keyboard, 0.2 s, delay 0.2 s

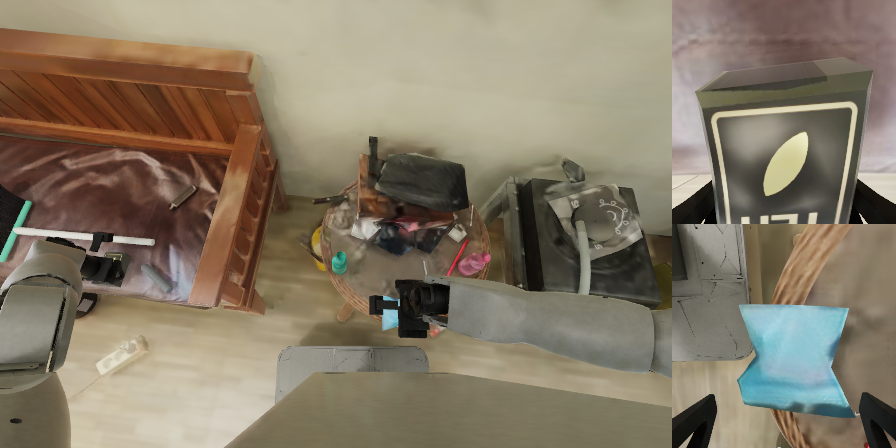R 178 876 104, -7 100 0, 3 1 100, 89. L -662 964 217, -2 100 -1, 99 2 -13, 65. Base. Head 0 68. Camera 1000, 0 93 37, 100 0 0

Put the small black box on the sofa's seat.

L> d3 f2 x16
